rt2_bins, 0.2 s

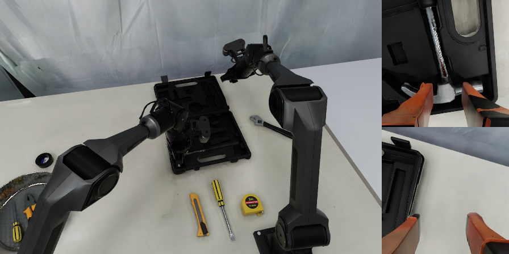R 580 -351 112, 54 -3 -84, 19 -97 16, 47. L 333 -83 46, -1 -5 -100, -99 15 1, 32. Camera -92 -15 717, 60 -15 -78, -21 -98 2

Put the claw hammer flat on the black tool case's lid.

0 142 143 128 138 114 119 132 128 128 128 128 128 128 175
